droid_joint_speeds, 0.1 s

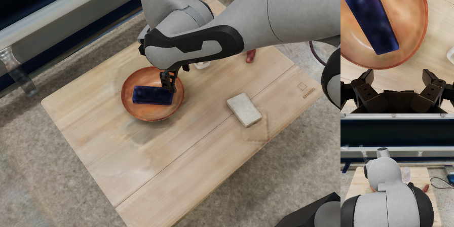R joints 5 31 3 -100 -4 119 -58, 609 69 109, -20 -7 -98, 38 -92 -1, 85. Camera 213 420 890, 37 -29 -89, -64 -77 -2

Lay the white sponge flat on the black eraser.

[-0.19, -0.66, -0.19, -1.22, 0.20, 0.75, 0.40, 0.00]
